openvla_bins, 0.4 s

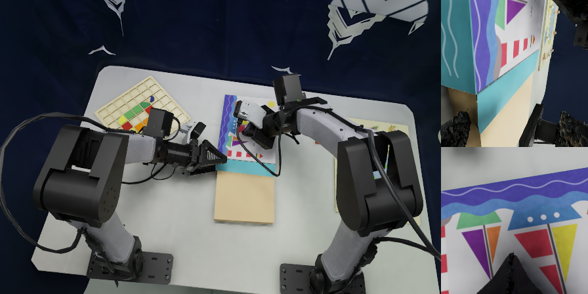R 73 -38 829, -57 16 81, 31 -87 39, 0. L -8 44 786, 91 21 35, 41 -36 -84, 69. Camera 793, 1 -41 -91

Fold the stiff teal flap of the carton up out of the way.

132 136 135 120 134 128 0 131 125 122 128 133 128 190
